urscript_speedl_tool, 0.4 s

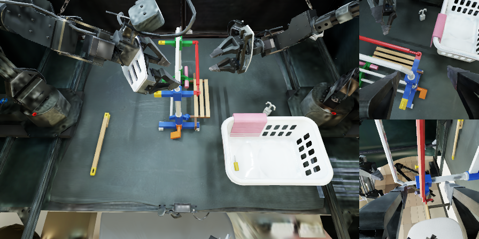R 89 466 460, -96 8 -27, 9 100 -3, 44. L -28 367 329, 74 63 24, 33 -2 -94, 59. Camera 674, -2 87 50, 100 2 0

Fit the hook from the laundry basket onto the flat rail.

speedl(in_tool([-0.105, 0.043, -0.014, -0.46, -0.55, 0.02]), a=5) # right
rq_move(64) # right
speedl(in_tool([0.000, 0.000, 0.000, 0.00, 0.00, 0.00]), a=5) # left
rq_move(0) # left
